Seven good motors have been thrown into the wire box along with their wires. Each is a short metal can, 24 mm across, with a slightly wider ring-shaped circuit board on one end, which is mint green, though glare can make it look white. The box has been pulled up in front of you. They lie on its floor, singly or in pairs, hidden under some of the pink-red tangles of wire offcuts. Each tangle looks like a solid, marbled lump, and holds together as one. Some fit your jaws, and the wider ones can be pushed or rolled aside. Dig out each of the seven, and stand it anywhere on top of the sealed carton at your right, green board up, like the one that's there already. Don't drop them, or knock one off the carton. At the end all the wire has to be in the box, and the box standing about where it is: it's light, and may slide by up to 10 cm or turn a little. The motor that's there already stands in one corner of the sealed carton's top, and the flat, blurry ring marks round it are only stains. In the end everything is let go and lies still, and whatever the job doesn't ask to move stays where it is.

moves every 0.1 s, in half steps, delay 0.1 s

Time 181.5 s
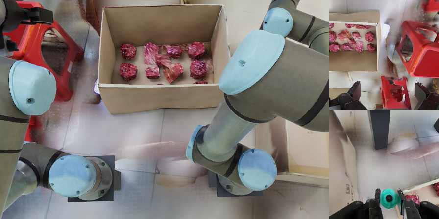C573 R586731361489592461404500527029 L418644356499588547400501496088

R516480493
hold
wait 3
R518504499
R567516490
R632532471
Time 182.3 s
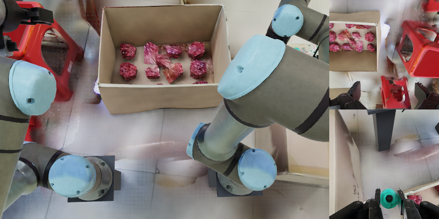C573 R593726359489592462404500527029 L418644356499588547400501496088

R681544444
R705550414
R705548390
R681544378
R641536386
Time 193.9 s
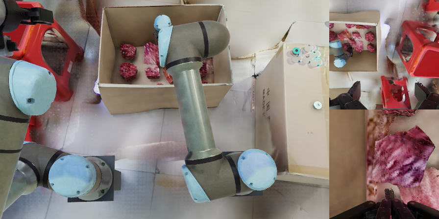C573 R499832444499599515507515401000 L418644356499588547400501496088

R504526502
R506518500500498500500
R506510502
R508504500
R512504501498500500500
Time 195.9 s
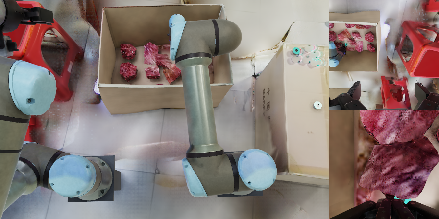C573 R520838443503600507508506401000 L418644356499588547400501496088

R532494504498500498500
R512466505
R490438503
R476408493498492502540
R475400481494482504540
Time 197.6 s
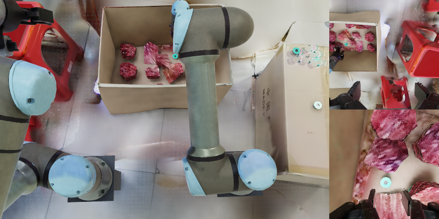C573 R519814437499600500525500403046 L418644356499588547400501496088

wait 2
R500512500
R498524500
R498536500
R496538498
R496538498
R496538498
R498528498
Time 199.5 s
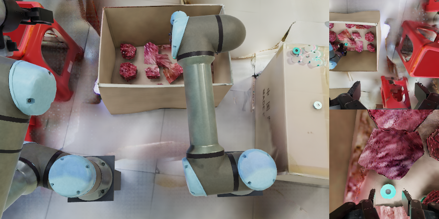C573 R518833437499600500525500403046 L418644356499588547400501496088

R498522498
R498520498
R498520496
R498516496
R498516496
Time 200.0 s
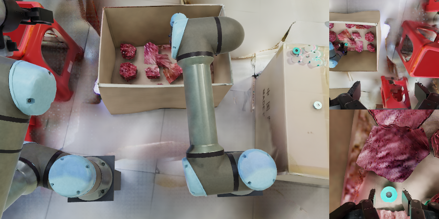C573 R518836437499600500525500403046 L418644356499588547400501496088

R498514496
R498514496
R498512498
R498512498
R498512498
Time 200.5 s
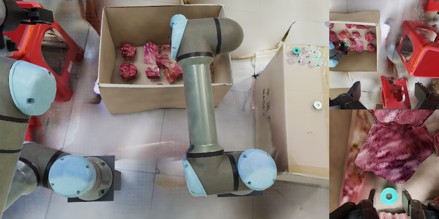C573 R518838437499600500525500403046 L418644356499588547400501496088

R498512496
R498512496
R498512496
R500510496
R500510498
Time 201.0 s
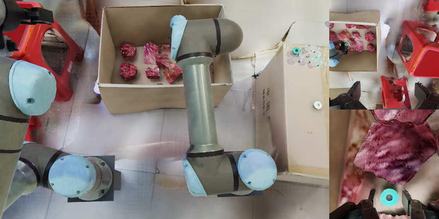C573 R518840437499600500525500403046 L418644356499588547400501496088

R500510496
R498512496
R498512496
R500512496
R500510496
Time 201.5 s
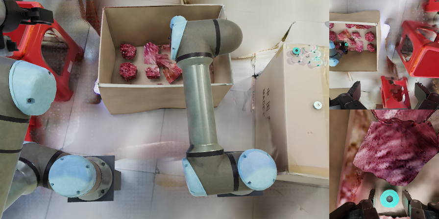C573 R518841437499600500525500403046 L418644356499588547400501496088

R500508496500500498460
R498506498500500498460
R498506498498500500460
R498506496498500500470
R500506496498500500470
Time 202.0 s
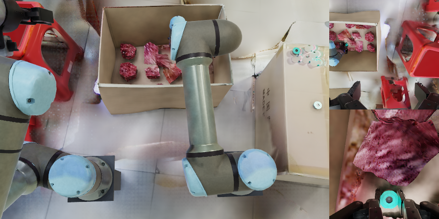C573 R517841437500600500525500403030 L418644356499588547400501496088

R502504496500500500470
R500506496
R500504496
R500504496
R500504494
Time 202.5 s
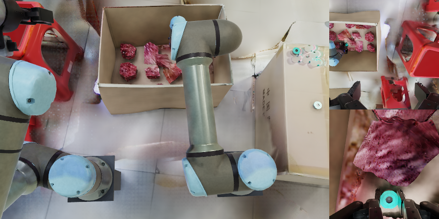C573 R518841438499600500525500403030 L418644356499588547400501496088

R500504494
R500504494
R500504496
R500504496
R500504496
R500504496
R500504496
R500504496
R500476496
R500448496
R502406496
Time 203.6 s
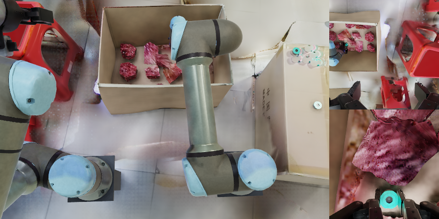C573 R518841437500600500525500403030 L418644356499588547400501496088

R504386498
R519376485
R531382476
R546390461
R553396455
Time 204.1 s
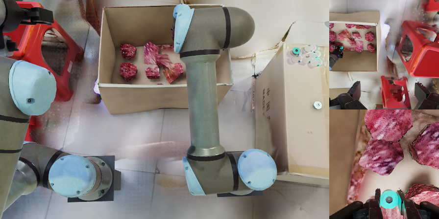C573 R522815433500600499525500403030 L418644356499588547400501496088

R559400451
R559400451
R561402449
R563404450
R567406450
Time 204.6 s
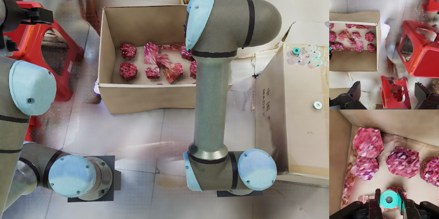C573 R535792422500600500525500403030 L418644356499588547400501496088

R569408450
R571410448
R573414448
R577416448
R579418448
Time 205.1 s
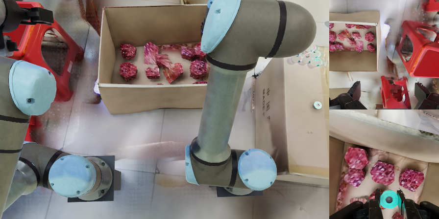C573 R549773411499600500525500403030 L418644356499588547400501496088

R581418449
R579418448
R581418447
R579420446
R581420447
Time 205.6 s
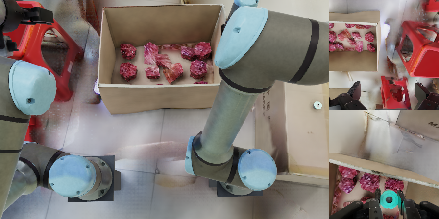C573 R570753398499600500525500403030 L418644356499588547400501496088

R579420448
R581420447
R581420449
R573428452
R562436460
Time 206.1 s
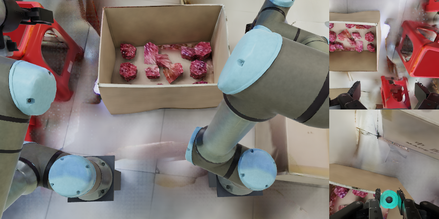C573 R588735386499600500525500403030 L418644356499588547400501496088

R535464476
R515486491
hold
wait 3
R518504495
R567512482
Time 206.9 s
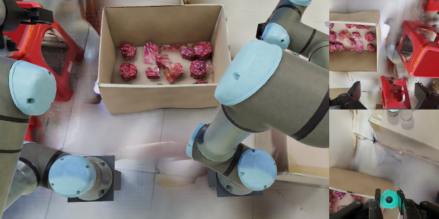C573 R594729381499600500525500403030 L418644356499588547400501496088

R631526455
R679538426
R700546397
R697546375
R674544368
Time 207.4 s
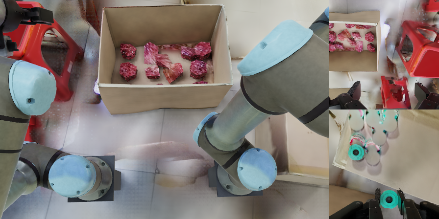C573 R628735367500600500525500403030 L418644356499588547400501496088

R635534380
R583524417
R536510460
R507504490
hold
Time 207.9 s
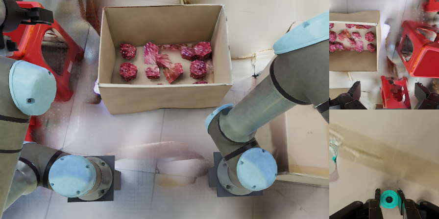C573 R651741347499600500525500403030 L418644356499588547400501496088

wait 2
R500502500
R500504500
R500506500
R500506500
R498506500
R500506500
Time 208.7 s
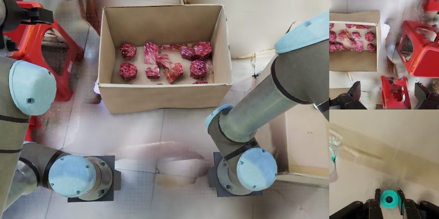C573 R651742347499600500525500403030 L418644356499588547400501496088

R500506500
R500504498
R500504498
R500504498
R500506500
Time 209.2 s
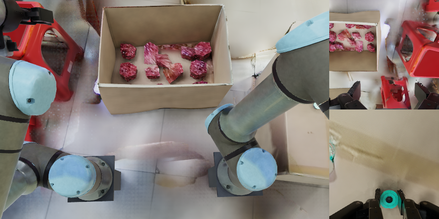C573 R651743347499600500525500403030 L418644356499588547400501496088

R500500500
hold
hold
R500496500
R500494500
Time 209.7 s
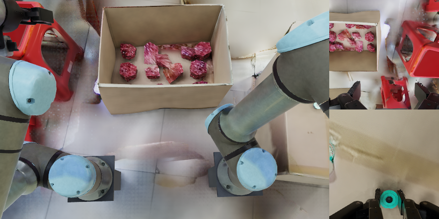C573 R651743347499600500525500403030 L418644356499588547400501496088

R500492500
R502494502
R502496502
hold
hold
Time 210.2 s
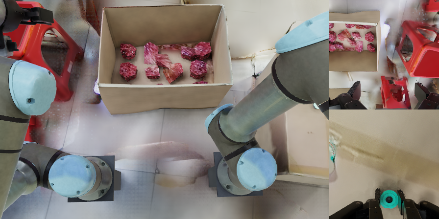C573 R651743347499600500525500403030 L418644356499588547400501496088

hold
R502498500500500500517
R502498500500500500517
R500498500500500500517
R500500500500500500511
hold
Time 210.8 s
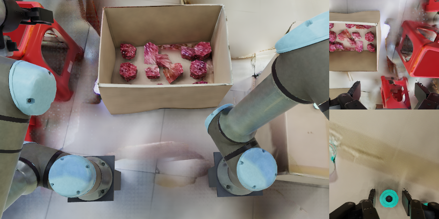C573 R651742348499600500525500403047 L418644356499588547400501496088

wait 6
R500474500
R500450500
R494432502
R486438505
R467444514500508498460
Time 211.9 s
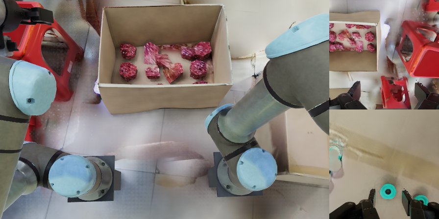C573 R650734348499600500525500403046 L418644356499588547400501496088

R455446521500518498460
R430442530500526498460
R416436533500528500471
R406432539502528500488
R408432539502528500494
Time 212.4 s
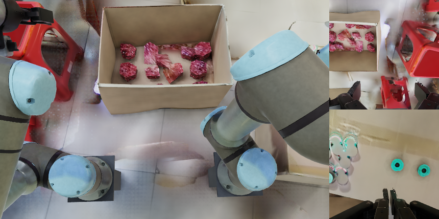C573 R636721353500600500509500400003 L418644356499588547400501496088

R406432541500530500500
R408432541500530500500
R406432539500530500500
R406432539502528498500
R406432539500528500500
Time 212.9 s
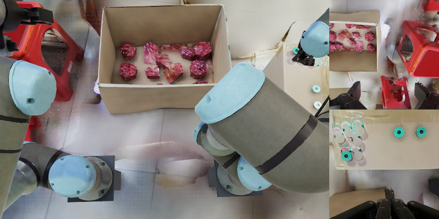C573 R615706362499600500485500401000 L418644356499588547400501496088

R406432539500530500500
R416438535500526500500
R424446532500524498500
R457468518500512500500
R482486507500506500500
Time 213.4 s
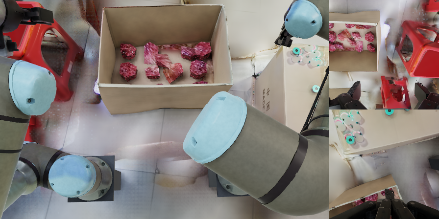C573 R596693370500600500465500406000 L418644356499588547400501496088

hold
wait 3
R500500502
R499506512500504500500
R497512526500508500500
R496522540500514500500
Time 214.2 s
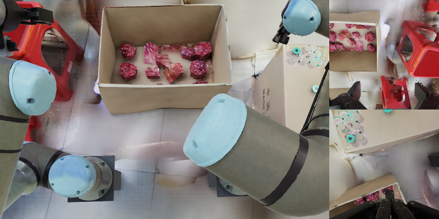C573 R594692372500600500463500407000 L418644356499588547400501496088

R493530552500518500500
R490540564500522500500
R486548575500524500500
R479560583500526500500
R471570590500530500500
